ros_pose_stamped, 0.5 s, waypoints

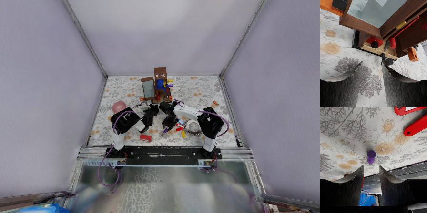R 172 -29 48, -8 8 -99, -62 -78 -1, 35. L 366 68 53, 99 -7 -15, 3 -80 59, 40. Camera -173 -1 957, 51 2 -86, 1 -100 -2
right_pose: {position: {x: 0.1721, y: -0.0294, z: 0.0480}, orientation: {x: -0.943, y: 0.327, z: 0.051, w: 0.024}}
right_gripper: {position: 0.0355}
left_pose: {position: {x: 0.3660, y: 0.0682, z: 0.0528}, orientation: {x: 0.727, y: 0.215, z: 0.611, w: 0.228}}
left_gripper: {position: 0.0402}

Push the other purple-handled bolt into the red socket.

right_pose: {position: {x: 0.1710, y: -0.0271, z: 0.0145}, orientation: {x: -0.935, y: 0.349, z: 0.051, w: 0.017}}
right_gripper: {position: 0.0364}
left_gripper: {position: 0.0403}
